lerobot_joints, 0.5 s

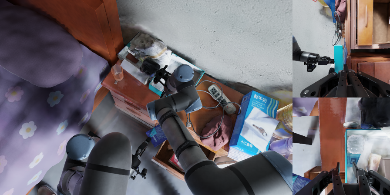R joints -37 -114 -101 -46 97 -36, 467 139 85, 1 20 -98, 100 -3 0, 40. L joints -156 -119 -154 -95 207 -98, 213 80 27, 100 -6 -7, -7 1 -100, 1. Camera 65 1 1072, 31 20 -93, 54 -84 0
{"right_j1.pos": -37.4, "right_j2.pos": -113.8, "right_j3.pos": -100.8, "right_j4.pos": -46.1, "right_j5.pos": 96.8, "right_j6.pos": -35.5, "right_grip.pos": 46, "left_j1.pos": -156.3, "left_j2.pos": -118.7, "left_j3.pos": -154.3, "left_j4.pos": -95.4, "left_j5.pos": 206.9, "left_j6.pos": -97.8, "left_grip.pos": 1}

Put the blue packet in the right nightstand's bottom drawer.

{"right_j1.pos": -40.6, "right_j2.pos": -99.9, "right_j3.pos": -102.6, "right_j4.pos": -58.3, "right_j5.pos": 97.4, "right_j6.pos": -38.7, "right_grip.pos": 46, "left_j1.pos": -156.3, "left_j2.pos": -118.7, "left_j3.pos": -154.3, "left_j4.pos": -95.4, "left_j5.pos": 206.9, "left_j6.pos": -97.8, "left_grip.pos": 0}
